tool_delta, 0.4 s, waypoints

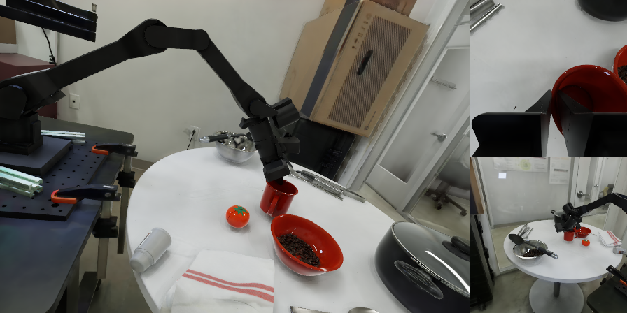R 217 270 585, 64 77 0, -1 0 -100, 5. Camera 359, 11 37 92, 96 -29 0

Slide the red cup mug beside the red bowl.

R500498499500500500495
